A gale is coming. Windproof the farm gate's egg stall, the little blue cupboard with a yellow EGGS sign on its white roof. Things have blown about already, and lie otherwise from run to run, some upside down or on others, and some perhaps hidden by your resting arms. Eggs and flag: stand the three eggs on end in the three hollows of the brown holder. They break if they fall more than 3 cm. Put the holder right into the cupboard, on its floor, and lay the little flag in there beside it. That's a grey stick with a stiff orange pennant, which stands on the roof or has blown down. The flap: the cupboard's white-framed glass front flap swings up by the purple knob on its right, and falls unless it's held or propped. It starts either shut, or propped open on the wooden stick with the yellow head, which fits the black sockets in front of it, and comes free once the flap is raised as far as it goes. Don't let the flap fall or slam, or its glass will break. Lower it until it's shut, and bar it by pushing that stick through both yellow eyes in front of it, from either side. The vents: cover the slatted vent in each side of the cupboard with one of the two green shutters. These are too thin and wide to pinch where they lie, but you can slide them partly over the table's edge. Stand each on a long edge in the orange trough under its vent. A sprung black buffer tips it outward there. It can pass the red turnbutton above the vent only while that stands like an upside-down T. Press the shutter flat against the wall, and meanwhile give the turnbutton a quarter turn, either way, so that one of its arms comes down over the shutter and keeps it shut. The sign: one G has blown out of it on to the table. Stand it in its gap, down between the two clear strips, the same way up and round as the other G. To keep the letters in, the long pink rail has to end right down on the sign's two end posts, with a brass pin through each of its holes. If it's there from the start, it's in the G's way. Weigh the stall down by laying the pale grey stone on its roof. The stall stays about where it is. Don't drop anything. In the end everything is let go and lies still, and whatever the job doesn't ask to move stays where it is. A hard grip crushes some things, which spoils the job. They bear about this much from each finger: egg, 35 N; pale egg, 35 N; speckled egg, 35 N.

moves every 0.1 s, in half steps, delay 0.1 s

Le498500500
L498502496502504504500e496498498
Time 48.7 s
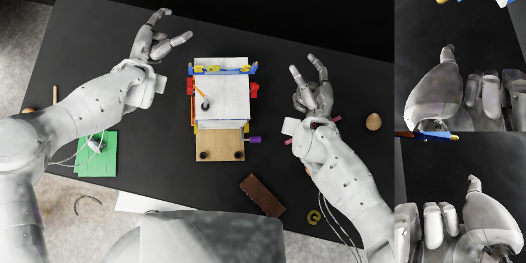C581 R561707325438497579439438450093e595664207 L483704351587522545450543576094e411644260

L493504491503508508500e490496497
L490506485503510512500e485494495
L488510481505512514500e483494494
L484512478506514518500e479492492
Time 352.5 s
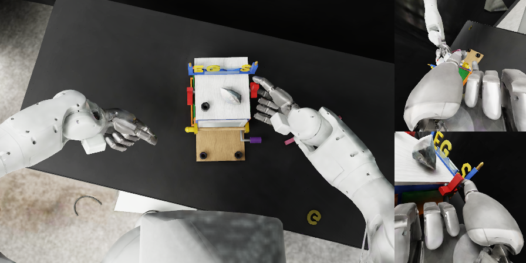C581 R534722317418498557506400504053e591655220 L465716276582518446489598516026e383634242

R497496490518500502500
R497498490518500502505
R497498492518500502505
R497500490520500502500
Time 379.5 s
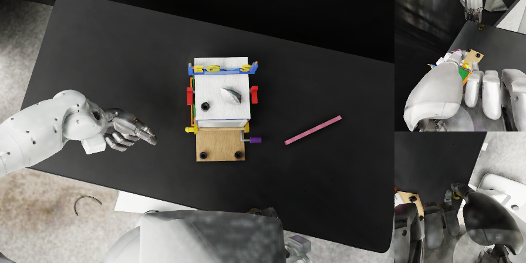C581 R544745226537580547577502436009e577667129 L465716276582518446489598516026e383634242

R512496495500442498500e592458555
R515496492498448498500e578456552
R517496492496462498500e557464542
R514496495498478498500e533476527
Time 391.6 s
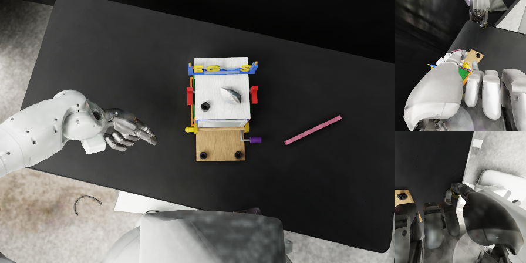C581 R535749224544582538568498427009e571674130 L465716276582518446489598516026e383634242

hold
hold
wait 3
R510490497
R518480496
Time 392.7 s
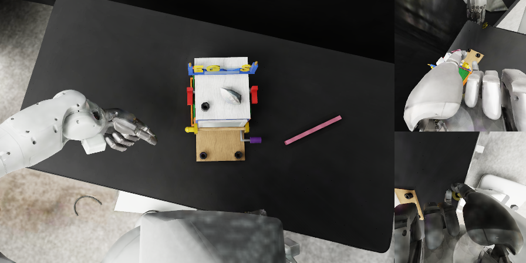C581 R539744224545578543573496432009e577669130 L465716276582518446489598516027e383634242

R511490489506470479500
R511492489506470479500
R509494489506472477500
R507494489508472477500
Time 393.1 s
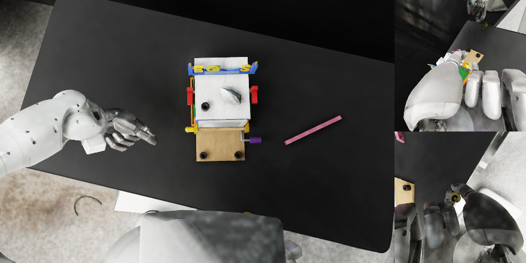C581 R542742222546568557585485449009e585664132 L465716276582518446489598516027e383634242

R507496487508470479500e540476522
R505498487506470479500e538478522
R507498489506470477500
R505500487506470477500
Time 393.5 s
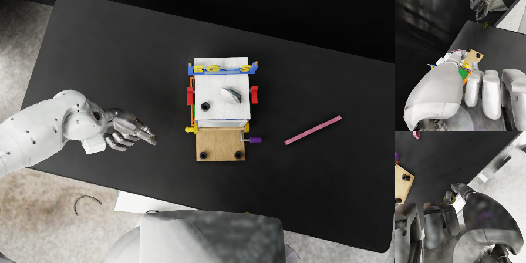C581 R543741220542556571591473468009e592660136 L465716276582518446489598516027e383634242

R503502486508472477500
R501504488508472479500
R501506488506470479500
R501504488506470477500
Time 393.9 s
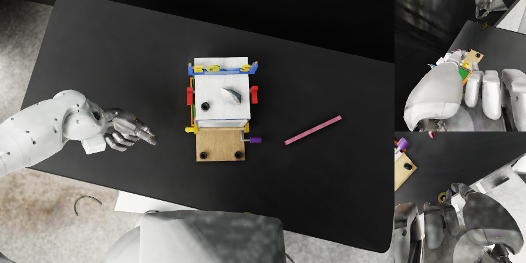C581 R543741217534545583590459486009e596657138 L465716276582518446489598516027e383634242

R501506488506472477500
R499508488506472477500
R499508488508472477505
R499508488508470479505
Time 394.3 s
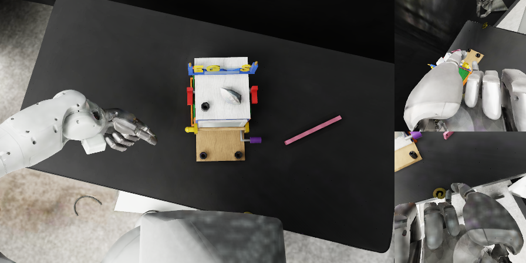C581 R543742215521536591583444503009e598656140 L465716276582518446489598516027e383634242

R497508488506470479500
R495508490506472477500
R497510492506472477500
R497512492508472479500
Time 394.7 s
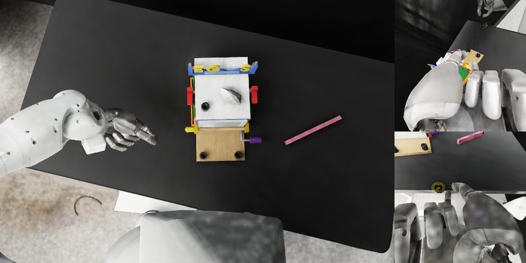C581 R542744213507529595571432515012e599655142 L465716276582518446489598516027e383634242

R495512492508472479500
R493510493506470477500
R495510494506470477500
R495510494508472477500e495504494
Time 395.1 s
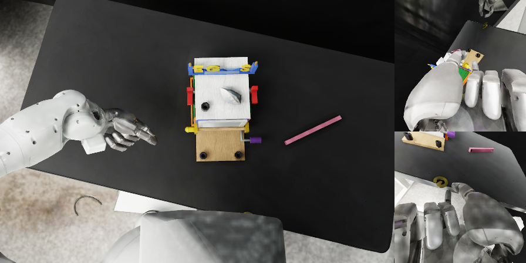C581 R541746211488524596552419527012e600656143 L465716276582518446489598516027e383634242

R495510494508472479500e493504493
R493510495506474481500
R496506498503484488500
R496506500503486488500
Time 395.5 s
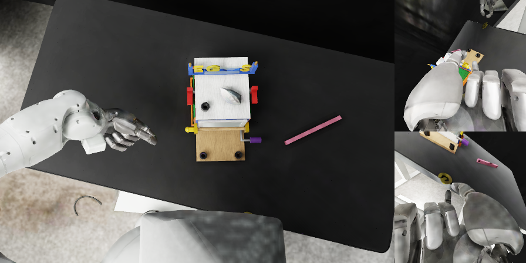C581 R539748210472522594533411531012e599657143 L465716276582518446489598516027e383634242

R496508500504480483500
R498506500505482485500
R496506500505484487500
R496506500505484487500
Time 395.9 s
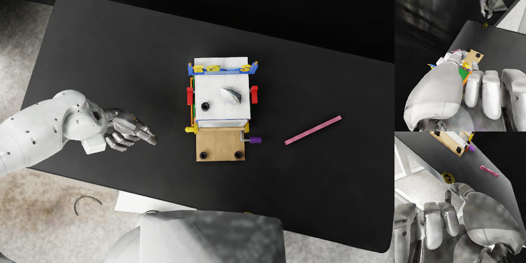C581 R539750210462522590519407531012e599657143 L465716276582518446489598516027e383634242

R496506500505484487500
R498504500503488492500e495502492
R498504502500494496500e493502489
R496506500500496496500
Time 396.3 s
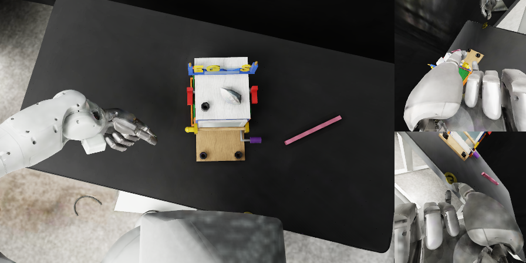C581 R538750210455523586509405530012e599658143 L465716276582518446489598516027e383634242

R496504502
R496504502500498498500
R496504502500498498505
R496502504500498500505
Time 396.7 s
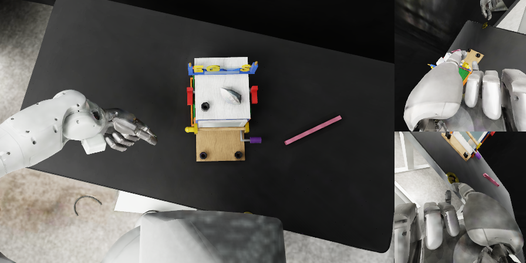C581 R537751211454524586507405530013e598659143 L465716276582518446489598516027e383634242

R496504504
R498504504
hold
Re493502491
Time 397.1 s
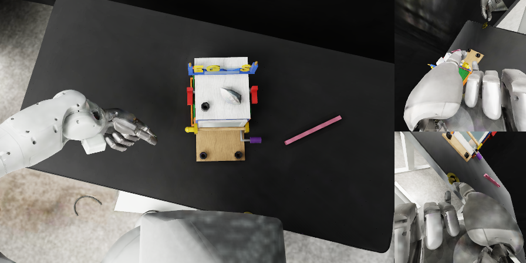C581 R536752212453523585507405530016e597660143 L465716276582518446489598516027e383634242

Re493502491
hold
hold
hold
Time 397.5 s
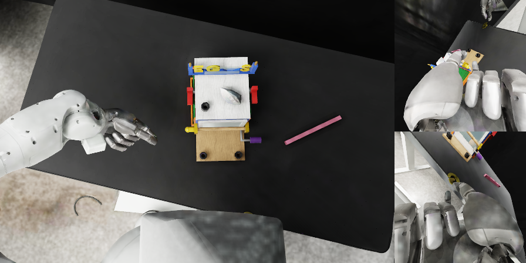C581 R536752211453524585507405530016e597660142 L465716276582518446489598516027e383634242

hold
hold
hold
hold
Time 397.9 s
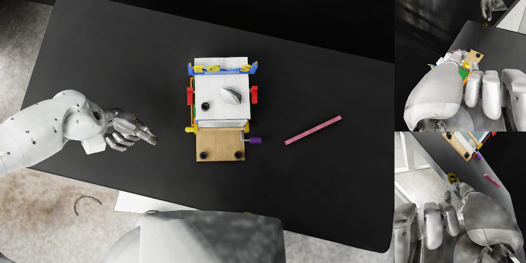C581 R536752212453524585507405530016e596660142 L465716276582518446489598516027e383634242

R498502500
R496502502
R494502505
R494504505
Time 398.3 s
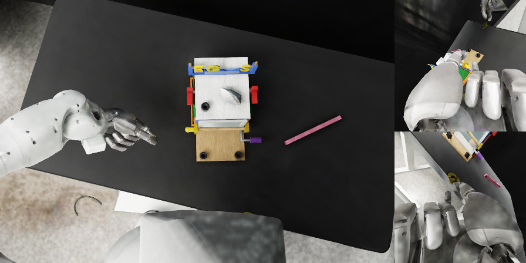C581 R536752212453524585507405530016e596661141 L465716276582518446489598516027e383634242

R494504505
R494504505
R494504503
R496504502500502500500
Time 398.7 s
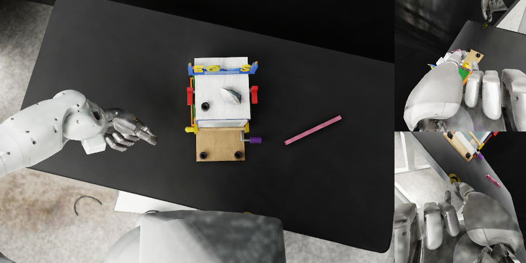C581 R535753213453524585507405530016e595662141 L465716276582518446489598516027e383634242

R496504504
R494502505
R494502505
R496504504
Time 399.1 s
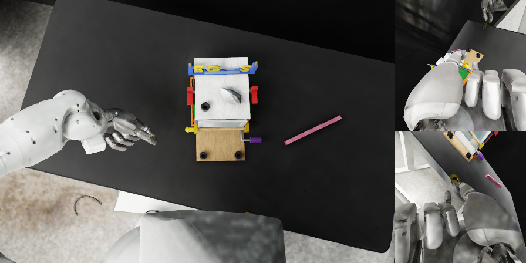C581 R534754213454524586507405530016e594663141 L465716276582518446489598516027e383634242

R496502504
R497500506
R497500508
R499500506
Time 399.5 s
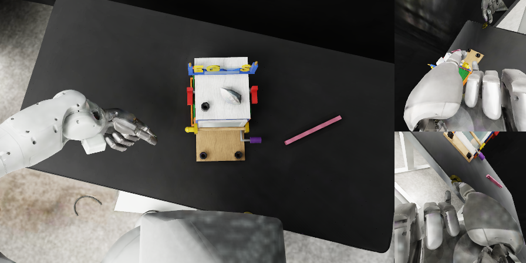C581 R533754214454524586507405530016e593664141 L465716276582518446489598516027e383634242

R499500506
R499500508
R499500508
R498500504
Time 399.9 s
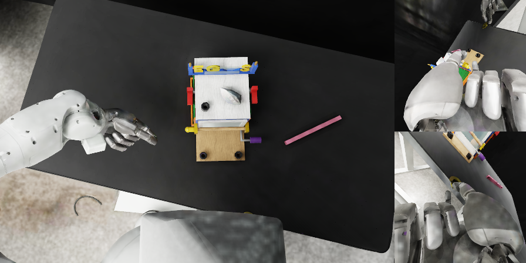C581 R533754216454524586507405530016e593665141 L465716276582518446489598516027e383634242

R498500504
R499500506
R497500508
R497500508
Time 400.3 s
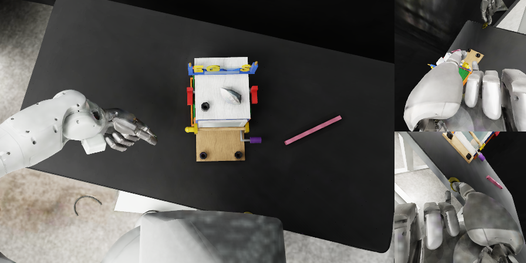C581 R533754217454524586507405530016e593665142 L465716276582518446489598516027e383634242

R499500506
R499500506
R499502508
R499500506
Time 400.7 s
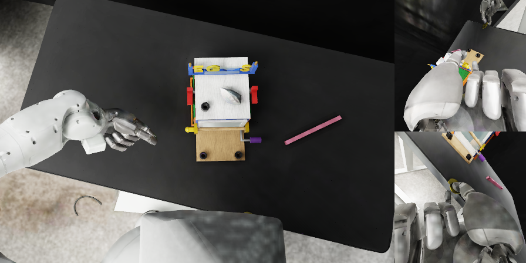C581 R532754218454524586507405530016e592666142 L465716276582518446489598516027e383634242

R498500504
R500500504
R500500504
R500500504
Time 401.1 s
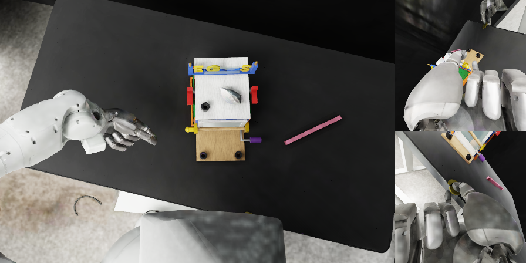C581 R532754219454524586507405530016e592667142 L465716276582518446489598516027e383634242

R500500504
R500500504
R500500500
hold
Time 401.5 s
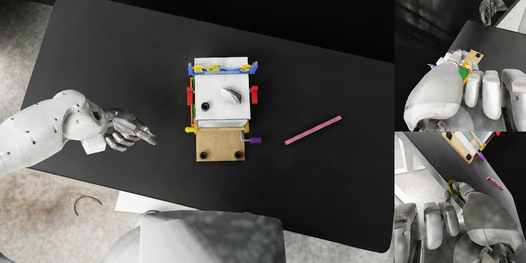C581 R532754220454524585507405530016e592667142 L465716276582518446489598516027e383634242

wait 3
R500500498
R500500498500500500483
R500500500500500500483
hold
hold
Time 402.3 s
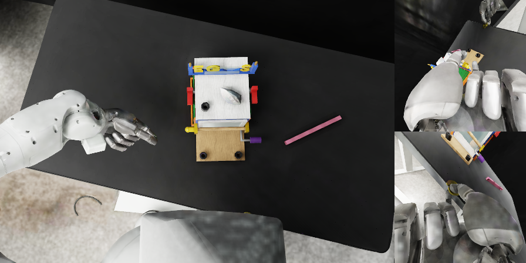C581 R532754220454523586507405529003e592666142 L465716276582518446489598516027e383634242

R500504498
R500490500
R502474504
R516448520
R530426535
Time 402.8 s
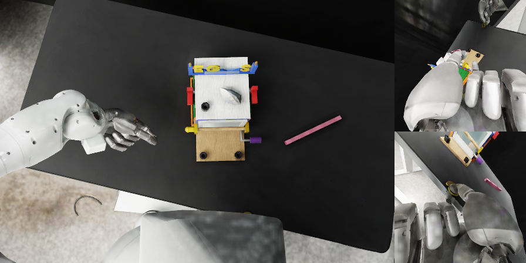C581 R533749221454524586507405530002e594665143 L465716276582518446489598516027e383634242

R520454520
R504492502
hold
hold
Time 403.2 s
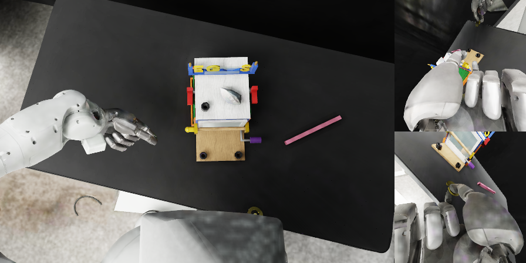C581 R536742225454523586507405530002e598660145 L465716276582518446489598516027e383634242

hold
R496498504500500504500e502500504
R486492520505498512500e501506510
R474482541510496521500e500514516
R462468560517492532500e498522524
R453452573522488540500e499526534
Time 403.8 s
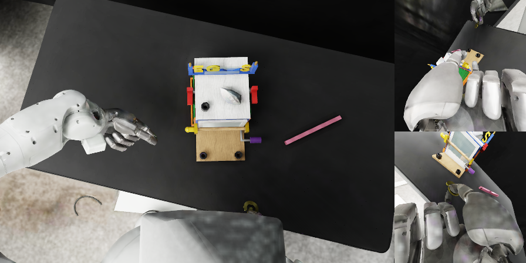C581 R532739231449513585519405525002e599662148 L465716276582518446489598516027e383634242

R448436578527484544500e500528544
R446420580531478545500e501526552
R447406574535470543500e502524558
R452396561536466541500e502518562
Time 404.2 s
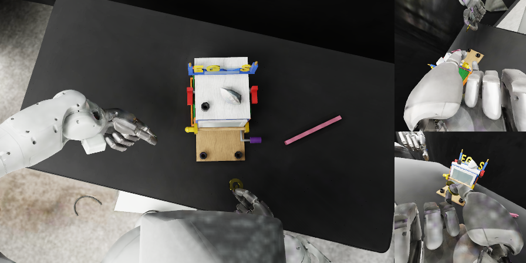C581 R520724247438477575547412511002e599667157 L465716276582518446489598516027e383634242

R459394548538462536500e505512564
R469396531539460530500e505508564
R478404516537460524500e506500560
R485420508532464519500e505496554
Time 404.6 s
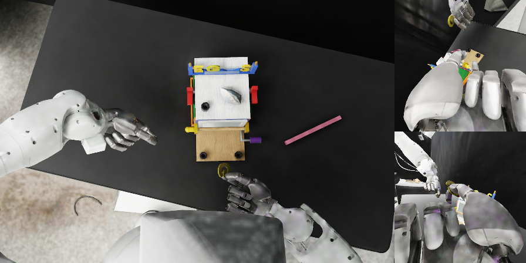C581 R512702255431442544566425506002e600670170 L465716276582518446489598516027e383634242

R492436501527470513500e504494544
R498454496521476508500e503494532
R500474498512486503500e502496518
R500490500504496502500e501498506
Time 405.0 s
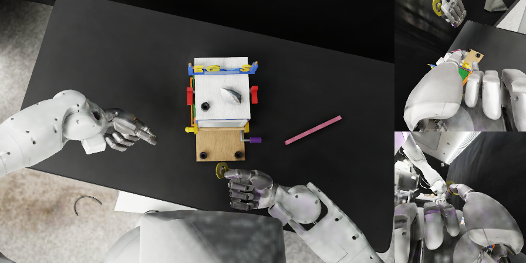C581 R510690255430431519571430507002e600669179 L465716276582518446489598516027e383634242

hold
hold
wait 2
L500502502502502500500e500500500
L503504506508502501500e502500504
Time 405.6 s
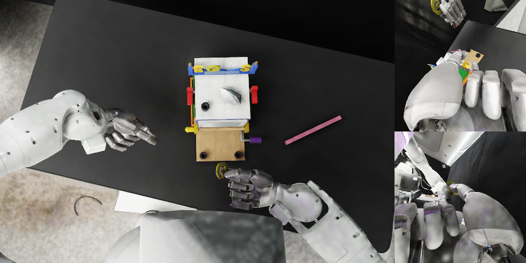C581 R510689255430430516571430507002e600669180 L465717276582518445489598516027e383634242

L509506511515502505500e503496506
L512508519521504506500e507496509
L517508526529508507500e509494513
L521506532537510506500e510492515
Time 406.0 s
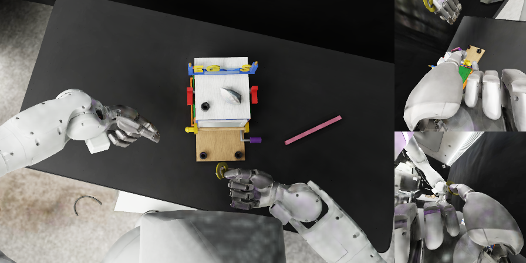C581 R510689255430430516571430507002e600669180 L466718279580526446487596526027e384634243

L526500538543512506500e512490517
L531494543551514505500e512488519
L537484546556518500500e514486521
L543474546560522498500e514484521
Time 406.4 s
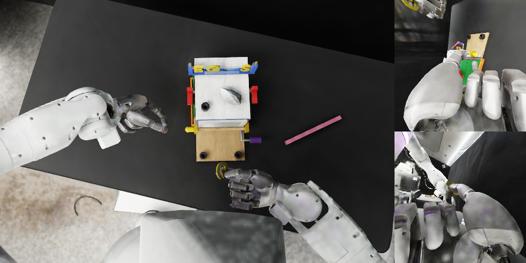C581 R510689255430430516571430507002e600669180 L473718288573550453487577562027e387631247

L550460541564528495500e516482522
L558448532566532493500e516478522
L563438522569536489500e516476520
L565430507569542485500e516474520
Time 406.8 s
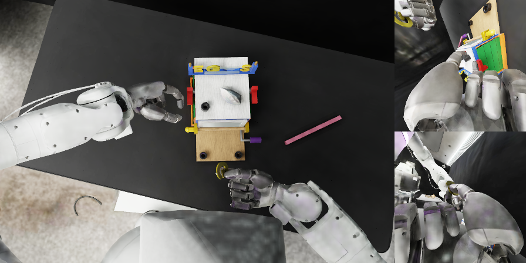C581 R510689255430430516571430507002e600669180 L484709296566567467507538592027e390627252

L565426489567546483500e516472518
L561424472567550483500e516472516
L554428454563554484500e516470514
L546434439558556482500e516470514
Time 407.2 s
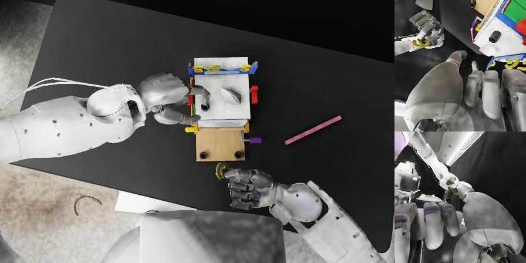C581 R510689255430430516571430507002e600669180 L496695293566572479539492592027e393622255

L535442430554556482500e515470513
L523454425551554485500e513470511
L512464422545552487500e511472509
L502474425539550488500e511474507
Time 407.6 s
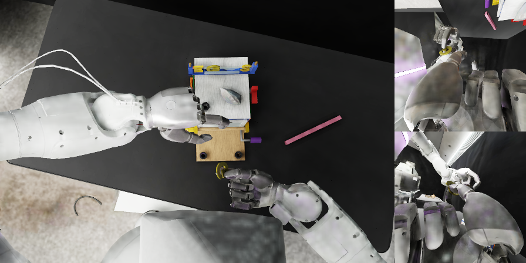C581 R510689255430430516571430507002e600669180 L504682278567572481568452556027e396615258

L493482432535546490500e511478505
L488488443529540493500e506480503
L488494457521532494500e506484503
L491498469516522496500e504488502
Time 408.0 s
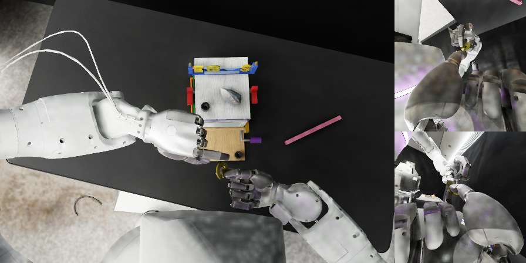C581 R510689255430430516571430507002e600669180 L503678262565572477576436512027e398610259

L494498481508512499500e502492500
L497500494e500498500
hold
hold
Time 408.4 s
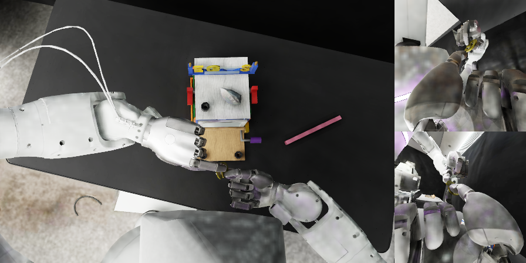C581 R510689255430430516571430507002e600669180 L502677259564573475576435503027e398609259

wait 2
L500508496502500498494
L501516494500500496494
L503516494
L504508496
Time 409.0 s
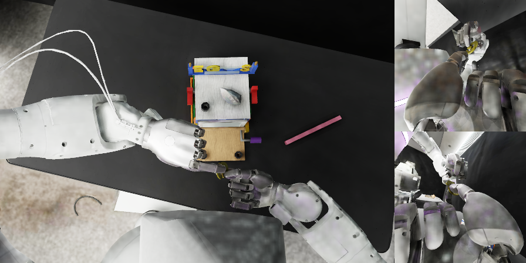C581 R510689255430430516571430507002e600669180 L502679258565572475575434503022e399610260

L504506498e492522497
L508510499e492526497
L506512497
L506508497
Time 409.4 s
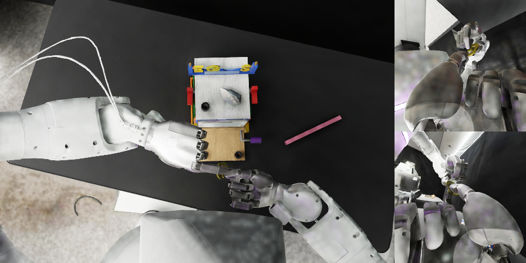C581 R510689255430430516571430507002e600669180 L503681257565572475575433503022e398614260

L506506497
L508506497
L506504499
L504504500e494518497
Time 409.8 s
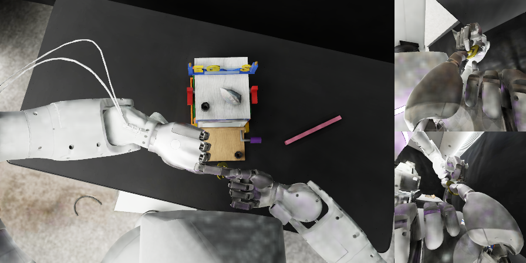C581 R510689255430430516571430507002e600669180 L504682257565572475575434503022e399615260

L504504500e491520495
L502508498
L504506498
L504504498
